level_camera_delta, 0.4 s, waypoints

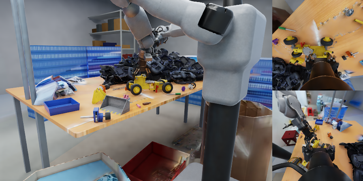R 48 81 1235, -48 70 -53, -74 0 67, 87. L 25 200 1176, -11 86 49, -96 4 -29, 78. Camera 295, 0 23 97, 100 0 0

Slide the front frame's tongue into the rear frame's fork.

R500500500500500500501 L512501503500500500459
